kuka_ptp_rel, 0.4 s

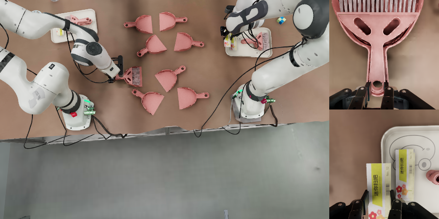R joints 19 -3 -5 -159 1 155 21, 363 -431 73, -3 1 -100, -13 -99 0, 39. L joints 56 48 -81 -168 88 133 -18, 169 306 16, 0 0 -100, -100 0 0, 24. Camera -315 8 1161, 22 -1 -98, -7 -100 -1

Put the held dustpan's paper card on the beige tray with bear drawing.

R: PTP_REL {A1 -2.80, A2 5.74, A3 -2.85, A4 1.24, A5 1.22, A6 4.52, A7 -6.24}
R: GRIP(0.0)
L: GRIP(0.0)
